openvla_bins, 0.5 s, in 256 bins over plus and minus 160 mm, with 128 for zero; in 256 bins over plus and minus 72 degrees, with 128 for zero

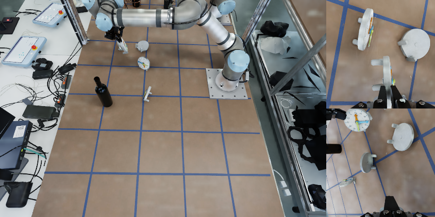R 12 -623 1230, -33 89 31, 28 -22 93, 0. L -283 -446 1208, 29 34 90, 93 -32 -18, 10. Camera 1008, 4 -48 -88

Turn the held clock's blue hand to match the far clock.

128 128 128 128 128 128 1 116 141 130 125 132 137 0
